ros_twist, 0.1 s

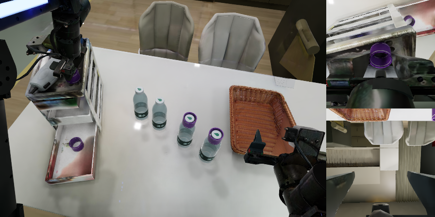R 240 -291 269, 96 -14 -25, 15 99 1, 84. L 440 266 264, 3 27 -96, -100 9 0, 43. Camera -2 -8 693, 60 -1 -80, 2 -100 3

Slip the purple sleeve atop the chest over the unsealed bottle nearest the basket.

right_twist: {linear: {x: 0.000, y: 0.000, z: 0.000}, angular: {x: 0.00, y: 0.00, z: 0.00}}
right_gripper: {position: 0.084}
left_twist: {linear: {x: -0.007, y: -0.039, z: 0.098}, angular: {x: 0.00, y: 0.00, z: -0.14}}
left_gripper: {position: 0.030}
